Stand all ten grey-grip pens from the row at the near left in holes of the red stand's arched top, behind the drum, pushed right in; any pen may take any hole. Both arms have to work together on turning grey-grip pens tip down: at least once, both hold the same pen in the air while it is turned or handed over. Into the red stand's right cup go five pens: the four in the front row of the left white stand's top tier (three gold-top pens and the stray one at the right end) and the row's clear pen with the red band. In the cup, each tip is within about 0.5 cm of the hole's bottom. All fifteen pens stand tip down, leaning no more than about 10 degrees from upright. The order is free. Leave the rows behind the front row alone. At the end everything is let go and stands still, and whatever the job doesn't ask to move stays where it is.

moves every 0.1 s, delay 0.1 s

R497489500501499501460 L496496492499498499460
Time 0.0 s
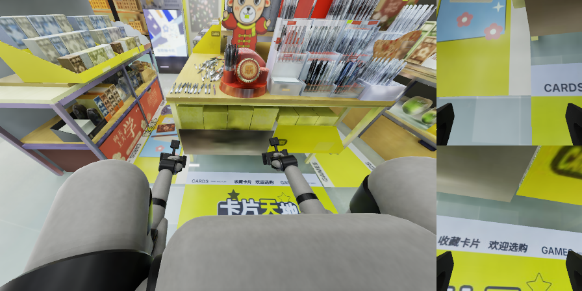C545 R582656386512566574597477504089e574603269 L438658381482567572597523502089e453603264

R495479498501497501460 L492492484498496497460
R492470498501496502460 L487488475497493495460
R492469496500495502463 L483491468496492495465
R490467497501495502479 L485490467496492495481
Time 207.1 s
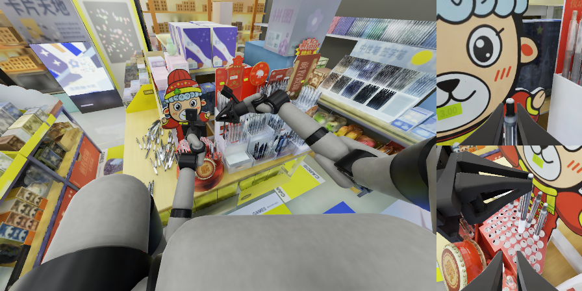C544 R499588379416553511513501599011e586567298 L477589388504491599600500496010e472610255

hold
L499502500
L498504499
L498505499
L500505499
L500505500
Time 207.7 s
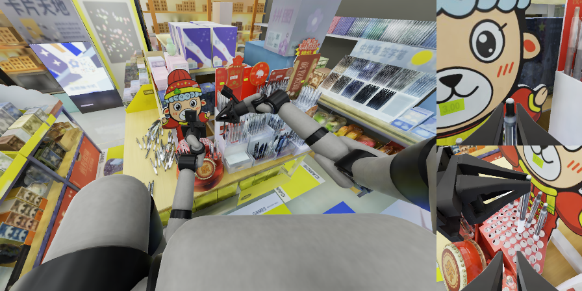C544 R499588379416553511513501599011e586567298 L477590387503490599600500497010e472610255

L500507500
L500507500e507500497
L500508499e508500497
L500508499
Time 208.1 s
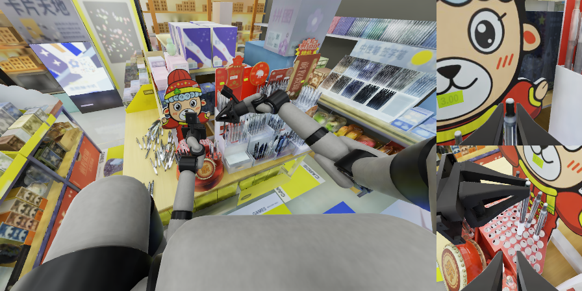C544 R499588379416553511513501599011e586567298 L477593387504490599600500496010e473610254

L500506500
L500505500
L500505500
L500505500
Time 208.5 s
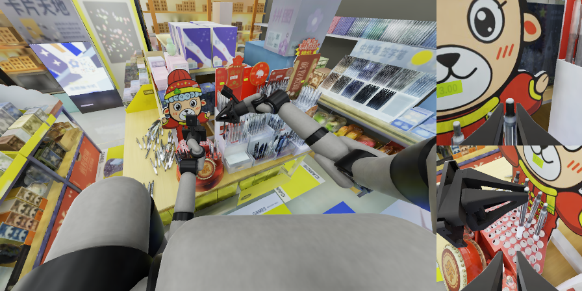C544 R499588379416553511513501599011e586567298 L477595387504490599600500496010e474610253

L500506500
L500506500
L500506500
L500507499
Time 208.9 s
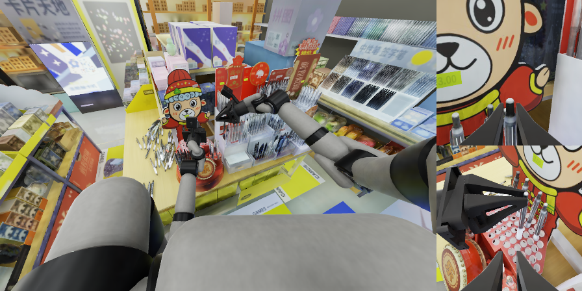C544 R499588379416553511513501599011e586567298 L477598387504490599600500496010e474610253

L500506499
L500506500
L500506500
L500506500
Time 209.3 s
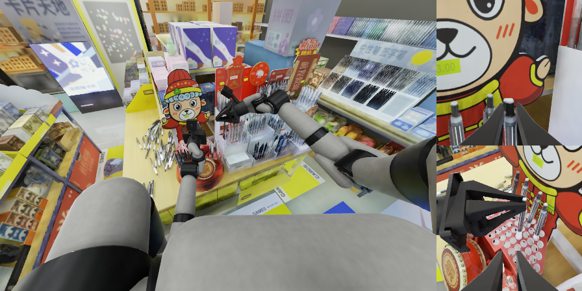C544 R499588379416553511513501599011e586567298 L477600387504490599600500496010e475610253

L500505500
L500506500
L500506500
L500506500
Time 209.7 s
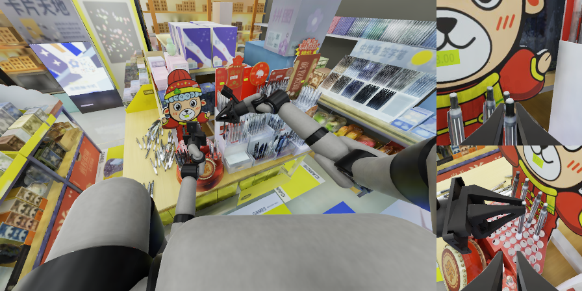C544 R499588379416553511513501599011e586567298 L476603387504490599600500496010e475610253

L501506500
L500506500
L500508500
L500510500
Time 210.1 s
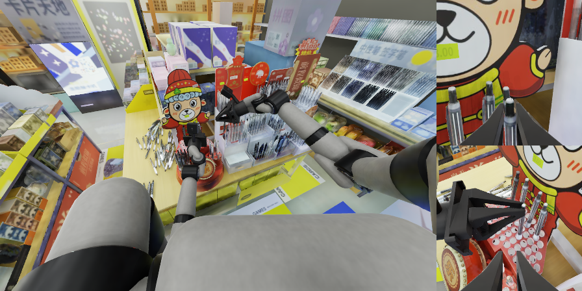C544 R499588379416553511513501599011e586567298 L477604387503489599600500497010e475610253

L500513500
L500500500500500500491
hold
hold
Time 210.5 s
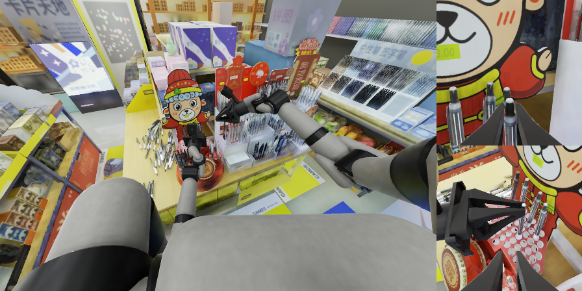C544 R499588379416553511513501599011e586567298 L476604387503487599600500497010e475610253

L500503500
L500503500499500500514
L500501500500500500513
L500501500500500500511
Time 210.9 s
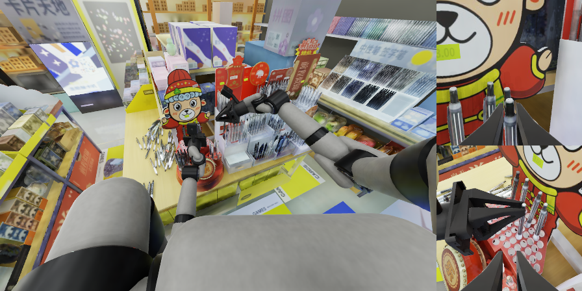C544 R499588379416553511513501599011e586567298 L476604387503487599600500497015e475610253

hold
hold
hold
hold
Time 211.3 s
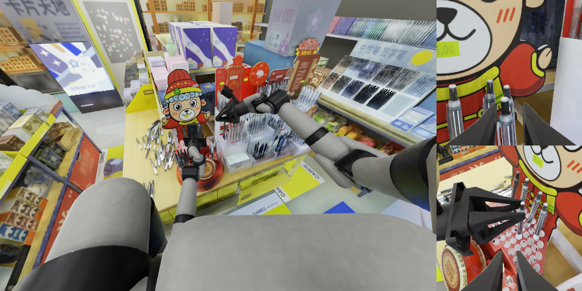C544 R499588379416553511513501599011e586567298 L476604387503488599600500497020e475610253

L500489497
L500479495
L490467489499500500500
L482463485497500500500
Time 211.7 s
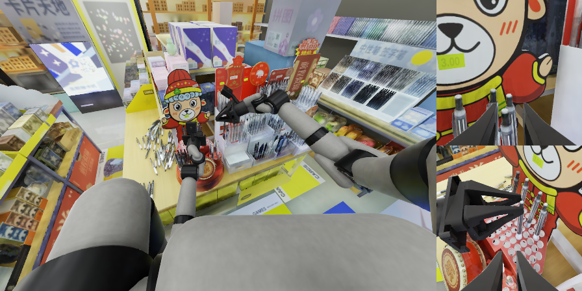C544 R499588379416553511513501599011e586567298 L476600386503488599600500497020e475610251

L472476484496500500500
L469490485495501500500
L468498486494501500500
L481497490496501500500
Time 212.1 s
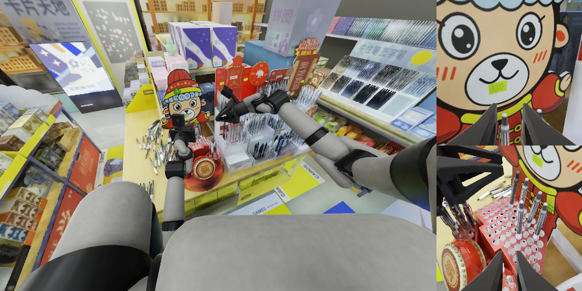C544 R499588379416553511513501599011e586567298 L464592380502494600600500498020e471611247

L481497492496500500500
L475501490494499499500
L465500487493498500500
L483499492496500499500e489498496
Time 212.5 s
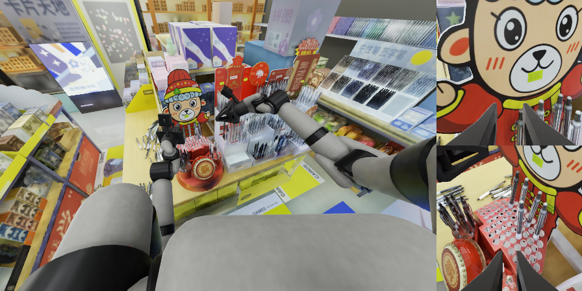C544 R499588379416553511513501599011e586567298 L453592376500502600600500500020e469611244

L484506494494497499500e490498498
L478514494490494499500
L471514493490493500500
L473515494490493499500
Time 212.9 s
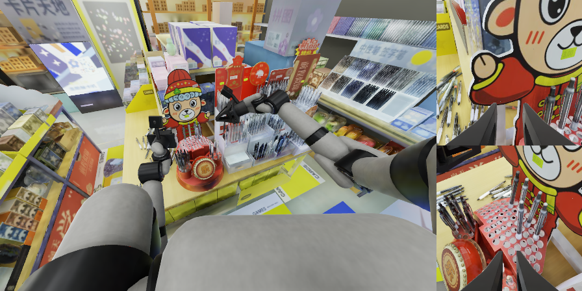C544 R499588379416553511513501599011e586567298 L444597372495514599600499505020e466611243

L473517494489493499500
L477514496490493499500
L478516497489494498500
L477522497486494497500e488496512
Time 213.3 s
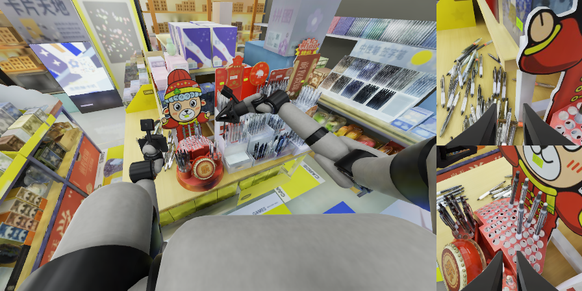C544 R499588379416553511513501599011e586567298 L434605370487529595599500514020e464610245

L481516498489495498500e488496510
L485516500489497499500
L483522500485497497500
L486516500489497498500
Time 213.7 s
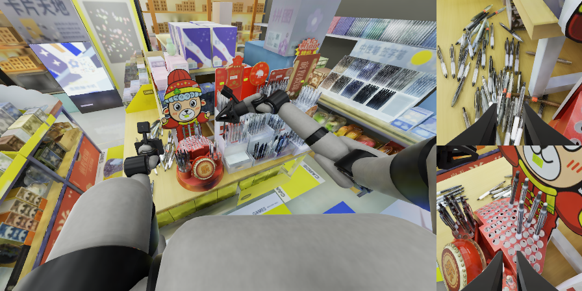C544 R499588379416553511513501599011e586567298 L426614368482546587598499520020e461609249

L489513501490498498500
L487522498486498497500
L490517498489499498500
L491515495490499498500
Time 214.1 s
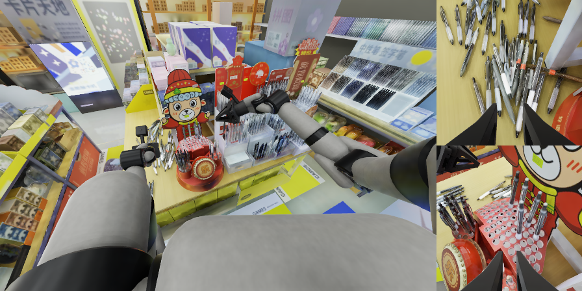C544 R499588379416553511513501599011e586567298 L421624367481562576597500524020e457607255

L492522491487499497500
L493519493489499497500
L495518490490500498500
L496523485488501497500
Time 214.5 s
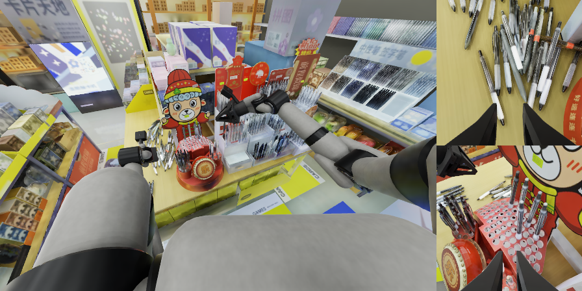C544 R499588379416553511513501599011e586567298 L418633363482574565597500526020e454606257

L496525483488501497500
L499524482488501497500
L500524481488502497500
L501526479488502496500
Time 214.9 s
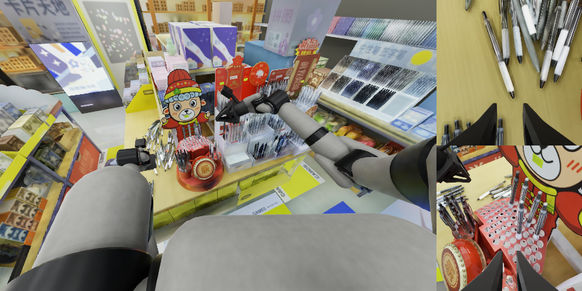C544 R499588379416553511513501599011e586567298 L416643355485584552597501525020e451604257

L500527482487502496500
L501526485486501496500
L501521489488501497500
L500507497495501499500
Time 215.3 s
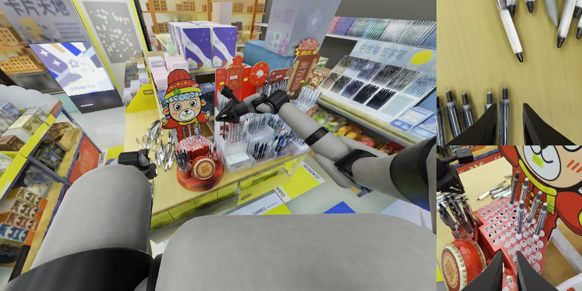C544 R499588379416553511513501599011e586567298 L416655347491593535597500524020e447602258

L499507500494501499500
L499510501492501498500e488488515
L500509502492500498500e488487517
L496504503495500500500
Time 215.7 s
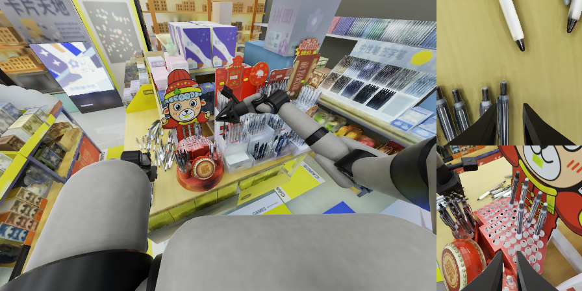C544 R499588379416553511513501599011e586567298 L416661346494597525597500523020e445600262

L497503504496500500500
L499501503
L500500504498501499500
L500502504497501499500
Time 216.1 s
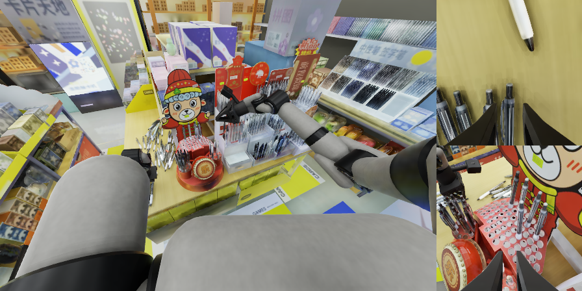C544 R499588379416553511513501599011e586567298 L415663346495598519597500524020e443597266

L499504504496500499500
L499502504497500499500
L500498505
L500496505
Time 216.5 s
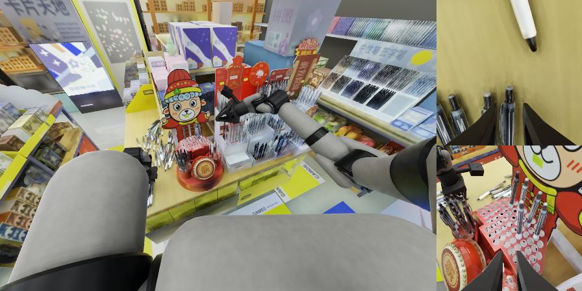C544 R499588379416553511513501599011e586567298 L415666346497599514597499524020e442594270

L499497504
L500498503
L500497503
L500497503
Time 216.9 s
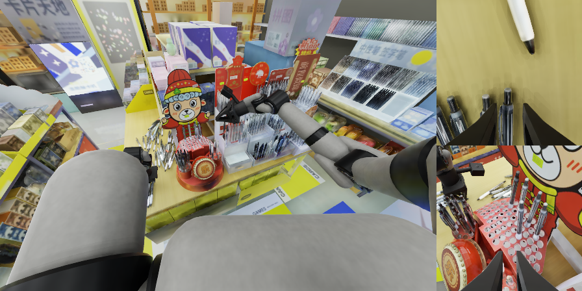C544 R499588379416553511513501599011e586567298 L415665346497599514597499524020e442594270

L500498502
L500498502
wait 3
L499500505
L497500510
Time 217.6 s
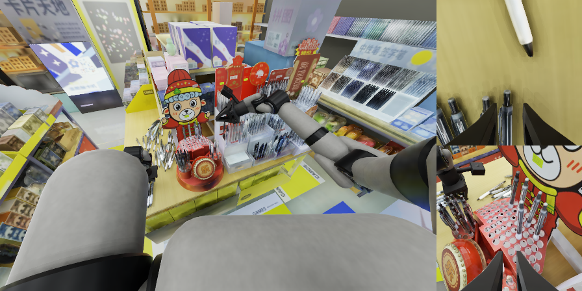C544 R499588379416553511513501599011e586567298 L415665347497599514597500523020e441593271

L497500513
L497499512
L499499509
L500502504
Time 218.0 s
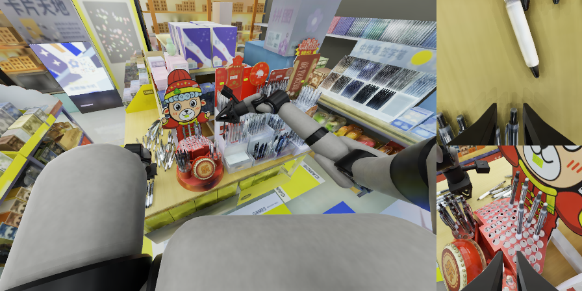C544 R499588379416553511513501599011e586567298 L413665351496599514597501523020e441590275

L501506502
L503509500
L503508500
L503504501e497496502
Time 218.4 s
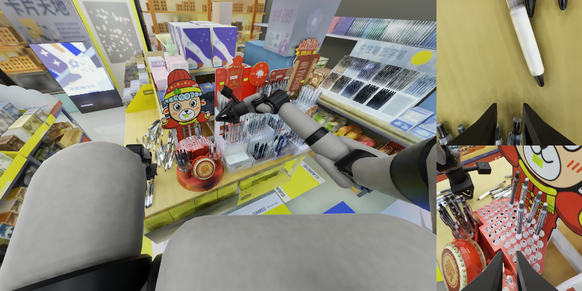C544 R499588379416553511513501599011e586567298 L412667351496599514597501523020e441589277

L502501501e497496501
hold
L498499499
L498500499
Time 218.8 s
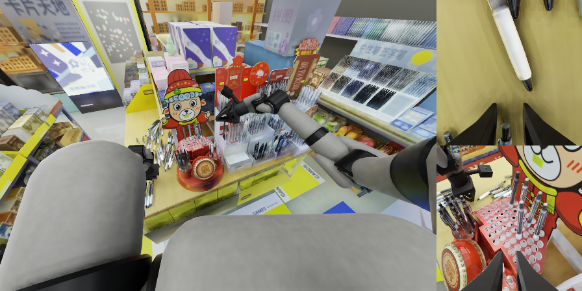C544 R499588379416553511513501599011e586567298 L414668352497599514597500522021e441589278

L498500498
L499499499
hold
hold
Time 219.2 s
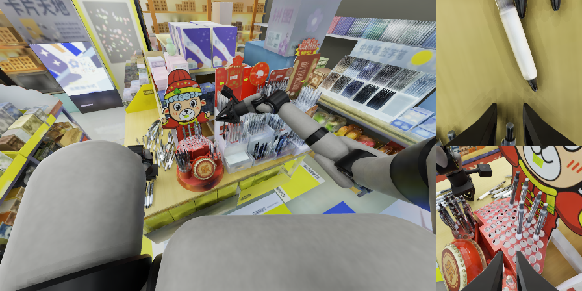C544 R499588379416553511513501599011e586567298 L413668352496599514597500523021e441589278

hold
L502500499
L503500498
L503500496
L502501492
L502502490
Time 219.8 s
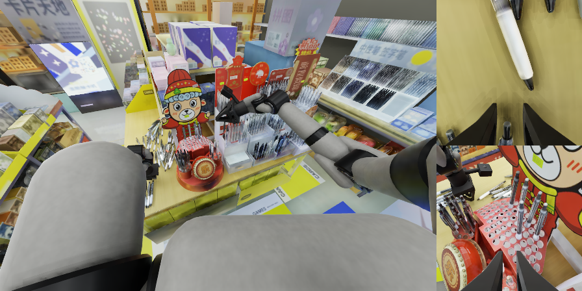C544 R499588379416553511513501599011e586567298 L414668352497599515597500523021e441589277

L501501490
L501501490
L501501490
L501502490
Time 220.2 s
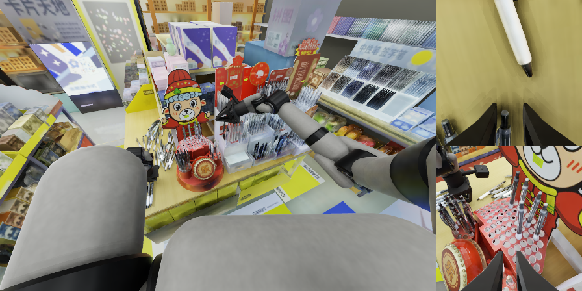C544 R499588379416553511513501599011e586567298 L415668349497599515597500523021e441592273

L501503489
L500502492e494500493
L500502495e494497497
L498500498
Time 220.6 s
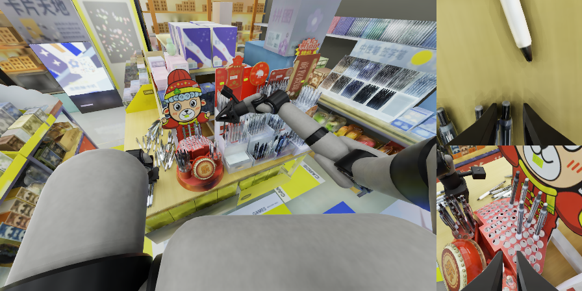C544 R499588379416553511513501599011e586567298 L416669347497599515597499523021e440593271

L498500498
L498500499
hold
hold
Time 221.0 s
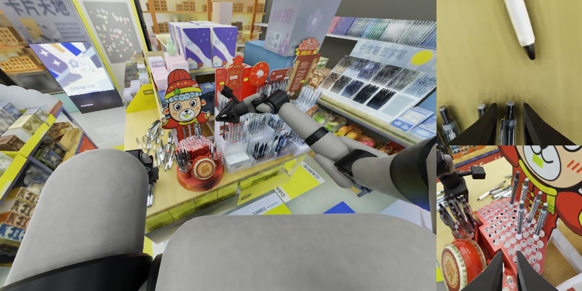C544 R499588379416553511513501599011e586567298 L415669346497599515597500523021e440593271

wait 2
L500502499
L499502500
L499502500500500501479
L499501500501500501479
L501501500500500500490
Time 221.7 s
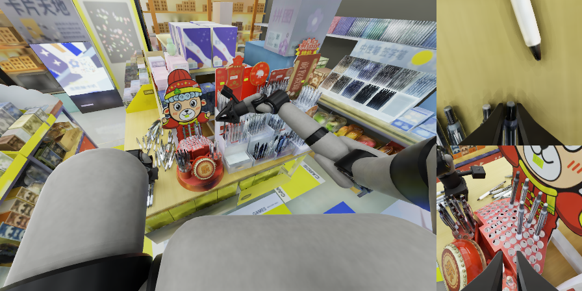C544 R499588379416553511513501599011e586567298 L415669347496599515597500523011e439592271

L501502498499500500490
L501501499500500500490
hold
hold
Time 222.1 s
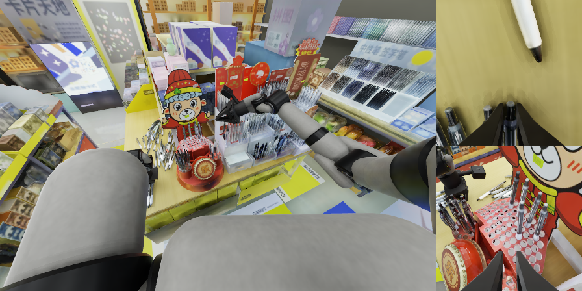C544 R499588379416553511513501599011e586567298 L414669347496599515597501523010e439593270

L500494499503500501490
L500487500507500501490
L501476502512500502490
L504467506516501503490
L508462510518502503490
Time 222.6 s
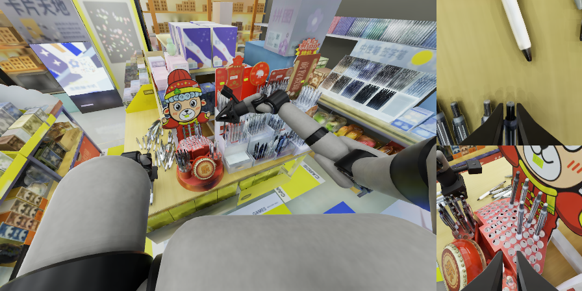C544 R499588379416553511513501599011e586567298 L415662348493596527597501523010e440597263

L511462512519502503490
L512460514519502503490
L512459515519502503490
L514460515520502502490
